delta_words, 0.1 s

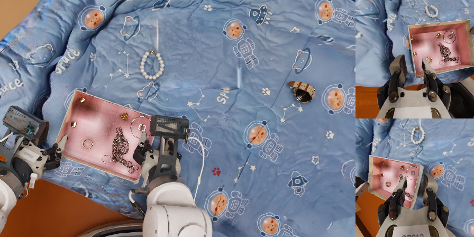R 25 791 114, -15 66 74, 96 29 -6, 38. L -179 795 119, 42 59 69, 88 -8 -47, 38. Camera 871, 10 98 19, 99 -10 0

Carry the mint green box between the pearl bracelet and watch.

R right 1 down 9 near 2 tipaway 0 close 1 L right 1 down 8 close 1
